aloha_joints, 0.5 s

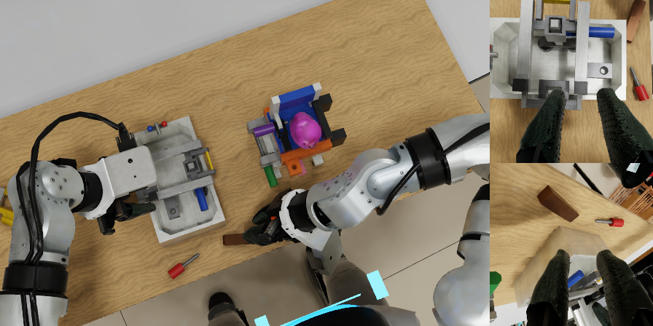R joints -72 -56 76 -35 -44 -21 41, 201 14 113, 17 56 -81, -55 73 39, 22. L joints -94 72 -88 12 -41 16 -77, 297 141 142, -2 -49 -87, -100 6 -1, 25. Camera 85 78 951, 24 -10 -97, -38 -92 0
[-1.634, 1.251, -1.542, 0.216, -0.708, 0.286, -1.337, 0.34, -1.254, -0.972, 1.328, -0.606, -0.764, -0.366, 0.708, 0.29]

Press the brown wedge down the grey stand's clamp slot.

[-1.636, 1.251, -1.542, 0.216, -0.709, 0.285, -1.337, 0.34, -1.207, -1.072, 1.388, -0.708, -1.226, -0.546, 0.491, 0.29]
